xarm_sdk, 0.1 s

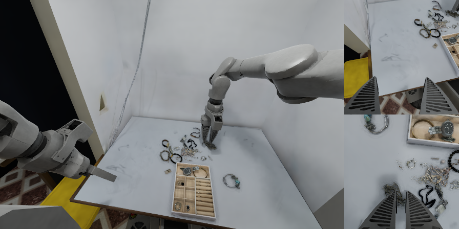R 333 -175 50, 0 0 -100, -1 100 0, 23. L 62 274 145, 38 -14 -91, -35 -94 0, 119. Base. Camera -236 23 577, 85 0 -53, 1 -100 2
right.set_servo_cartesian([333.0, -174.6, 50.3, -179.9, 0.2, -179.7])
right.set_gripper_position(165)
left.set_servo_cartesian([62.4, 274.1, 145.1, -179.9, -24.2, -20.8])
left.set_gripper_position(841)
base.move(0.0, 0.0, 0.0)

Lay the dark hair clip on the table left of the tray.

right.set_gripper_position(170)
left.set_servo_cartesian([62.4, 274.1, 145.1, -179.9, -24.1, -20.8])
base.move(-0.8, -0.1, 1.2)
